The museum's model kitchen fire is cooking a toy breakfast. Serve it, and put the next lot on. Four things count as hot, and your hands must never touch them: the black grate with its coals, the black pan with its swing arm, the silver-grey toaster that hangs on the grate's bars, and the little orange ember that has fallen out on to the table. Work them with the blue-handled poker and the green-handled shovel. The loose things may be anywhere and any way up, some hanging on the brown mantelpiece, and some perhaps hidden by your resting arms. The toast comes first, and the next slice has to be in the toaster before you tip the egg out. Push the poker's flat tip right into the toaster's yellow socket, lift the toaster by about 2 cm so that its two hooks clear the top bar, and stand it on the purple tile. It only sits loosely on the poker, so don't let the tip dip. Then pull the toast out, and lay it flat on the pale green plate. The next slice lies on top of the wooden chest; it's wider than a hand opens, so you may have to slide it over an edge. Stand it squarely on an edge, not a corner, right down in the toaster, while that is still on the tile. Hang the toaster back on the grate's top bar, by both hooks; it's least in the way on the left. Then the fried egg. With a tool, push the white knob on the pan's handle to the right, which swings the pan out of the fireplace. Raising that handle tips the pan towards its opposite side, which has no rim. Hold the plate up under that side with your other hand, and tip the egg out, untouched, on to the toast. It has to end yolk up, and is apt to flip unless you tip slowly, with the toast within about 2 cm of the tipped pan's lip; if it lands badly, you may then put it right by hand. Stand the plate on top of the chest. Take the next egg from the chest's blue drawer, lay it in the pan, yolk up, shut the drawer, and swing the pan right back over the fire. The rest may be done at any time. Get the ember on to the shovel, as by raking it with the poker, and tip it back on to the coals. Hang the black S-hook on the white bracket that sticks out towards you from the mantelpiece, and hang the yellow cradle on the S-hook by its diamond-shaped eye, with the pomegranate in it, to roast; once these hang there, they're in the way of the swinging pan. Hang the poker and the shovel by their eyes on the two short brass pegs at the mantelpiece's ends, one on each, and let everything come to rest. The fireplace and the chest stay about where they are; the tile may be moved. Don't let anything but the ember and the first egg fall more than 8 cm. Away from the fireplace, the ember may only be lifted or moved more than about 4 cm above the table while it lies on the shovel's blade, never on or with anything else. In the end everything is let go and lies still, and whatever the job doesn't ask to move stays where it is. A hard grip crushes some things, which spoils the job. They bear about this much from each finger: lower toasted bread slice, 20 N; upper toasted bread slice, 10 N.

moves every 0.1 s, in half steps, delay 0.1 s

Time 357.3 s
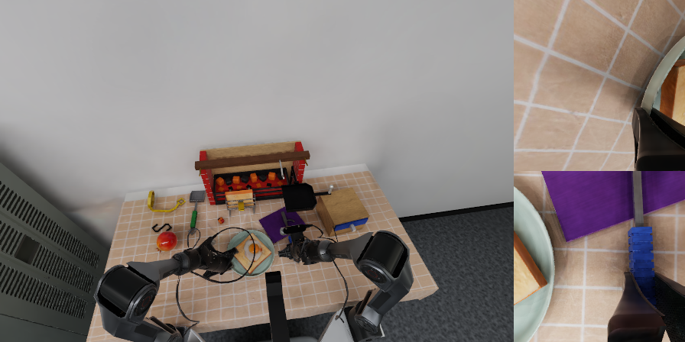C549 R527728352492590543598500518018 L467726337533592523577460550003

R504500498 L500506494
R504500498 L500504494
R504500498 L500504494
R504502498 L500504494
R504502498 L500504494
L500504494
L500504494
L500504494
L500504494
L500504494
R500498500502500500527 L500504494498502500521
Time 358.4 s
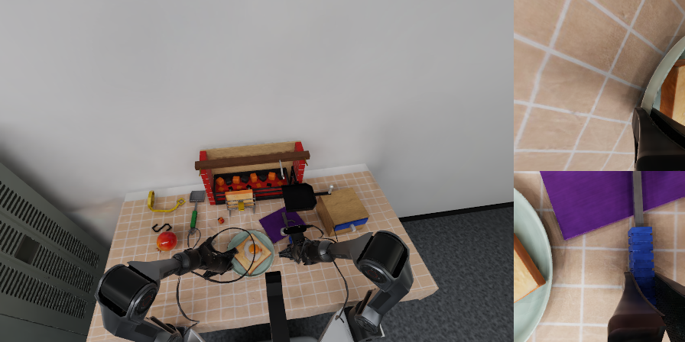C549 R527728351492590543598500518018 L467727336533592522577460550003

R498498500502500500527 L500504494498502500521
R500498500500500500522 L500504496498500500515
L500504496
L498504494
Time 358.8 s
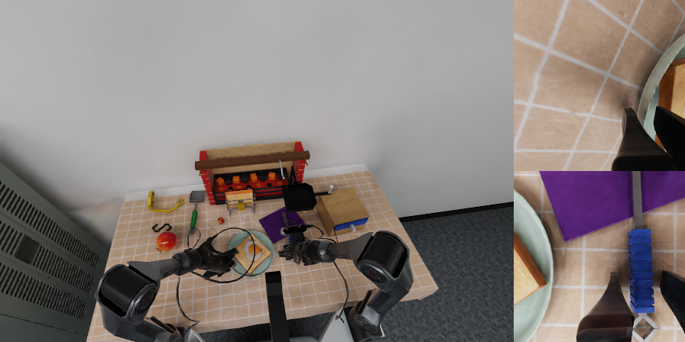C549 R527728351492590543598500518044 L467727336533592522577460550023

L498504494
L498504494
R501474488 L491480489
R502450476 L481456484
